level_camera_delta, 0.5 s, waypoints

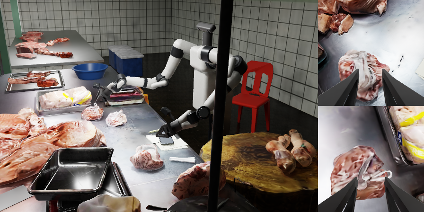R -424 699 2032, -74 65 17, -9 -36 93, 41. L 2 673 1427, -79 55 26, 43 20 88, 35. Camera 831, 0 34 94, 100 0 0

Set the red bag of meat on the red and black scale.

R502502495499499498501 L507421560499529501501
